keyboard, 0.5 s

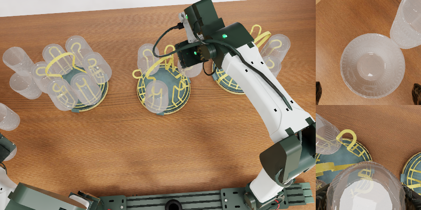R 85 668 404, -17 88 45, 93 -1 37, 67. L -516 782 133, -45 81 37, 64 0 77, 93. Camera 903, -2 94 34, 100 2 0

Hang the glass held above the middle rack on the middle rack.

R> a6 f51 w2 i1 l2 x41 L> a13 f24 w10
